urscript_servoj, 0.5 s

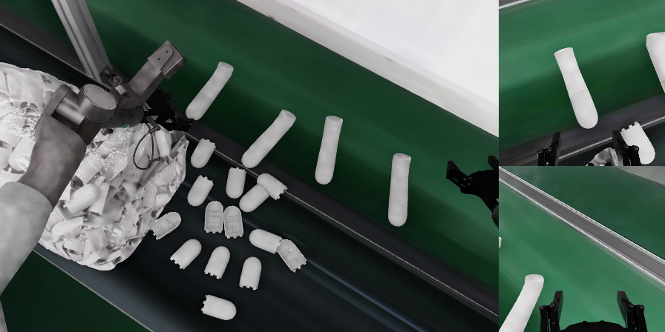R joints -6 32 19 -100 16 43 23, 502 -433 99, 82 7 -57, 9 -100 0, 70. L joints -72 23 88 -45 -53 27 -33, 659 112 65, 41 -49 -77, -80 -61 -3, 66. Camera 100 -5 1086, 39 -2 -92, -4 -100 0
servoj([-0.1060, 0.5533, 0.3345, -1.7398, 0.2811, 0.7507, 0.4084]) # right
rq_move(0) # right
servoj([-1.2487, 0.4090, 1.5298, -0.7834, -0.9188, 0.4726, -0.5793]) # left
rq_move(16) # left

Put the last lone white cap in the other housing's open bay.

servoj([-1.2768, 0.5095, 1.5174, -0.9227, -0.9287, 0.5126, -0.5760]) # left
rq_move(2) # left
